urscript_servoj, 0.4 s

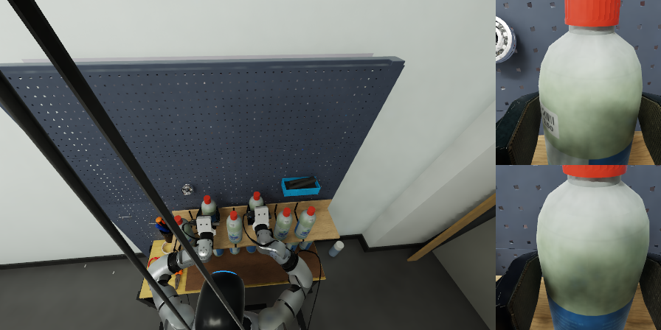R joints -75 -53 22 -17 96 40 -58, 399 -88 451, 98 17 -9, 17 -98 -1, 57. L joints -77 59 -37 -31 -91 26 80, 370 105 459, 99 9 7, 9 -100 -1, 58. Camera -41 -61 1145, 70 2 -72, 4 -100 1
servoj([-1.3102, -0.9189, 0.3776, -0.3007, 1.6809, 0.7032, -1.0207]) # right
rq_move(76) # right
servoj([-1.3526, 1.0306, -0.6539, -0.5451, -1.5838, 0.4562, 1.3923]) # left
rq_move(75) # left

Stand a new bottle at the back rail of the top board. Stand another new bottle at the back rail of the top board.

servoj([-1.3031, -0.9177, 0.3660, -0.3010, 1.6691, 0.7195, -1.0065]) # right
rq_move(18) # right
servoj([-1.3403, 1.0355, -0.6552, -0.5491, -1.5807, 0.4483, 1.3849]) # left
rq_move(17) # left
